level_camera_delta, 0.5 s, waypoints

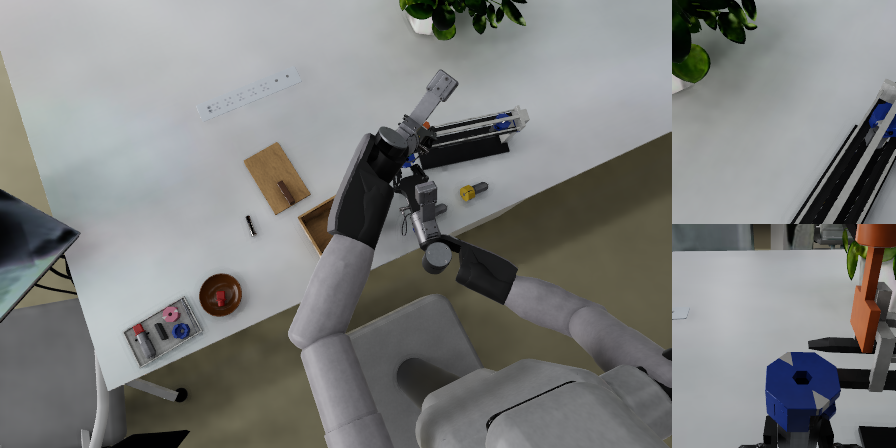R 174 1039 387, -25 15 96, 97 0 25, 25. L 204 914 431, 44 72 54, 77 1 -64, 23. Camera 1120, 0 98 22, 100 0 0

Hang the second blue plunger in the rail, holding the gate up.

R488496515501500501487 L506489499500501498487
